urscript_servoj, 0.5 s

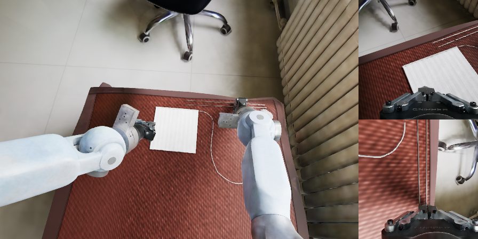R joints -2 71 -26 18 -31 3 -23, 801 -349 11, 67 -1 -74, 74 0 67, 2. L joints -23 -80 91 -67 -121 13 -28, 668 -57 78, 56 -25 -79, -42 -91 -1, 0. Camera 365 -164 801, 41 3 -91, 7 -100 0
servoj([-0.0356, 1.2395, -0.4625, 0.3185, -0.5446, 0.0604, -0.4081]) # right
rq_move(250) # right
servoj([-0.4099, -1.3974, 1.5874, -1.1607, -2.1150, 0.2347, -0.4907]) # left
rq_move(255) # left

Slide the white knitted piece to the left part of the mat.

servoj([-0.0352, 1.2388, -0.4619, 0.3218, -0.5440, 0.0573, -0.4101]) # right
rq_move(213) # right
servoj([-0.2910, -1.4450, 1.5195, -1.0631, -2.0537, 0.1373, -0.5512]) # left
